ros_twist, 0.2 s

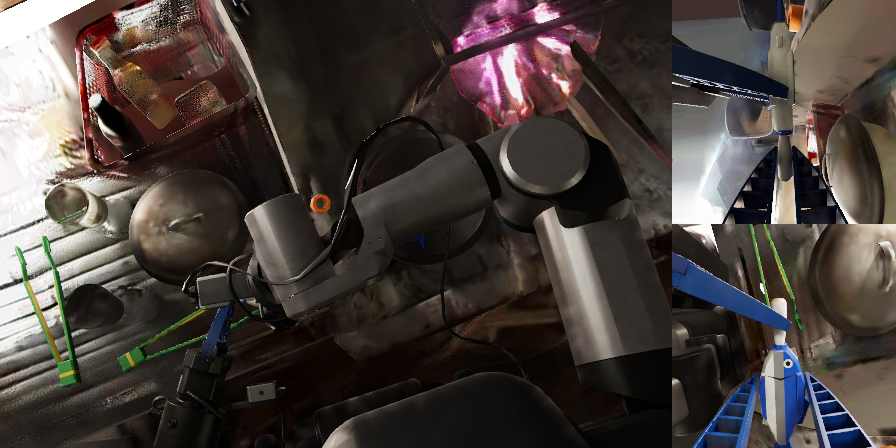R 289 78 122, 4 24 -97, 99 -14 0, 46. L 295 145 114, 83 -55 0, 0 -1 -100, 13. Camera 183 9 1001, 19 -7 -98, -32 -95 0

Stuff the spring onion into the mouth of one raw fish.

right_twist: {linear: {x: -0.003, y: 0.009, z: -0.001}, angular: {x: 0.03, y: 0.00, z: 0.02}}
right_gripper: {position: 0.001}
left_twist: {linear: {x: -0.001, y: 0.003, z: -0.002}, angular: {x: 0.00, y: 0.00, z: 0.00}}
left_gripper: {position: 0.000}
